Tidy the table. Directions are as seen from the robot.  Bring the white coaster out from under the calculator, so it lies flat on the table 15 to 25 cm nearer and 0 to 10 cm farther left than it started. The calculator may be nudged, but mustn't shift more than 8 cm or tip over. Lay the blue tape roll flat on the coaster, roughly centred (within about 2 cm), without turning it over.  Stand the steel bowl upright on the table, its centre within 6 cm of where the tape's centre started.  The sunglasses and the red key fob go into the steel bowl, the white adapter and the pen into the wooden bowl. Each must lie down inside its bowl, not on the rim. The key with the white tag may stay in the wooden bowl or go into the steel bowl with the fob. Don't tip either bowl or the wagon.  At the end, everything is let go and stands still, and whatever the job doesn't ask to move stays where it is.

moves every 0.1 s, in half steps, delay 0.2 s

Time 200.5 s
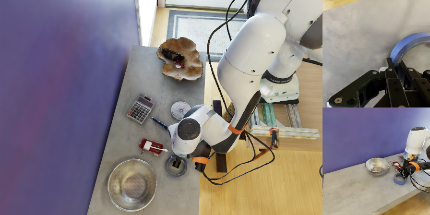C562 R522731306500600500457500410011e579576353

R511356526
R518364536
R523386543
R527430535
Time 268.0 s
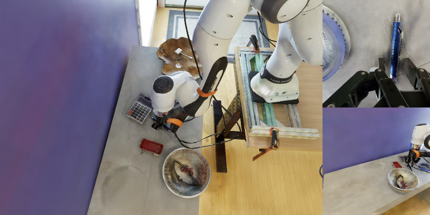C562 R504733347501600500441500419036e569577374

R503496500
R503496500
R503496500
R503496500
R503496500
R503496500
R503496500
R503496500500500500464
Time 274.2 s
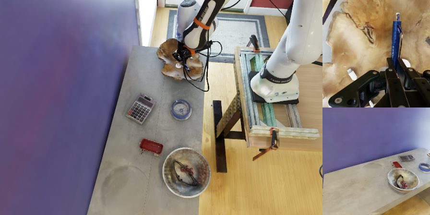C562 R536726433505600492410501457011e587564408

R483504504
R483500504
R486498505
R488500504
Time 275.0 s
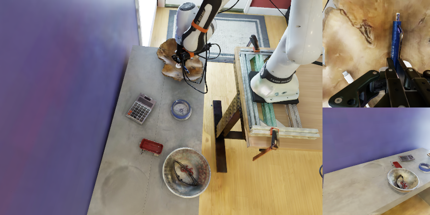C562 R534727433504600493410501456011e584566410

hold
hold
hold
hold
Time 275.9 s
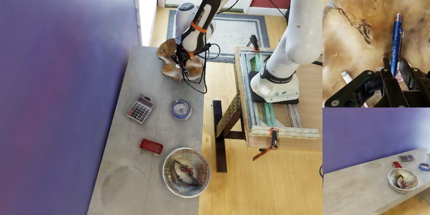C562 R534728433505600492410501456031e584565409

R500384497500502500521
R493346490501502502512
R487322482
R492342479
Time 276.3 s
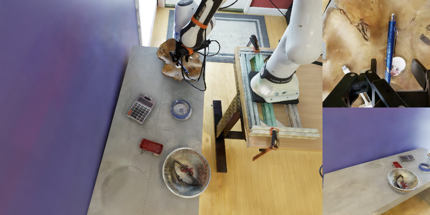C562 R532718433505599490410500456061e590561406

R498372477
R511424485506502498500
R519464492507502495500
R523490498507502495500
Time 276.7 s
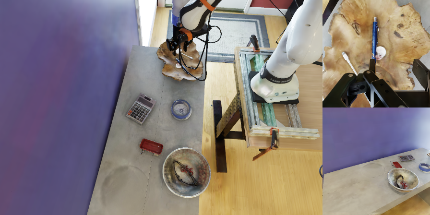C562 R527698430503599489410498456061e602553400

R521500502507504495500
R520500503507504495500
R517500503506504498500
R513498501506502498500
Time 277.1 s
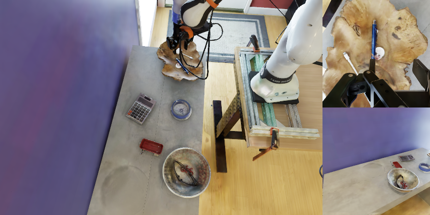C562 R528696430504599490410499456061e605552398

R507496500
R503494500
R500496500
hold
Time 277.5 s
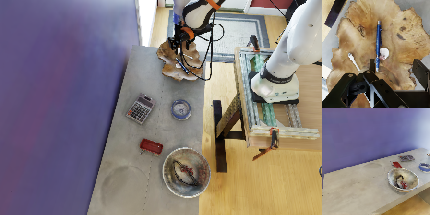C562 R530696429506600492410501456061e606552398

hold
R497502502
R497502502
R497502502
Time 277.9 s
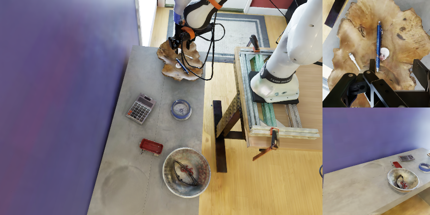C562 R530695429505600492410501457061e607552397

hold
hold
hold
hold
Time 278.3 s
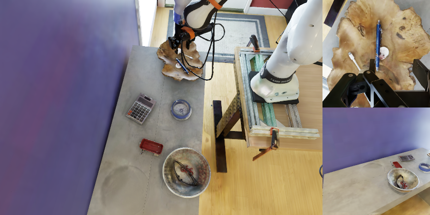C562 R530695430505600492410501457061e607552397

hold
hold
hold
hold
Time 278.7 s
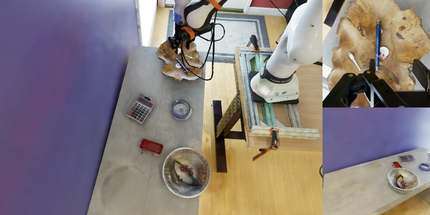C562 R530695430505600492410501457061e607552397

hold
hold
hold
hold
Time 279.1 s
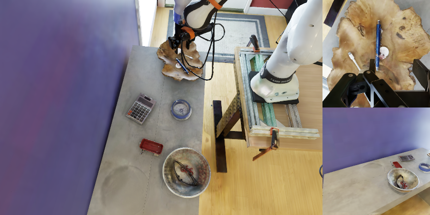C562 R530695430505600492410501457061e607552397

hold
hold
hold
hold
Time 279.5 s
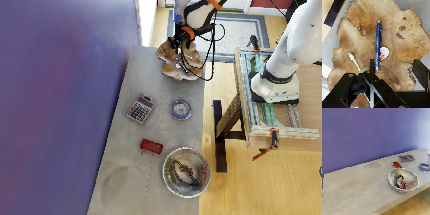C562 R530695430505600492410501457061e607552397

done
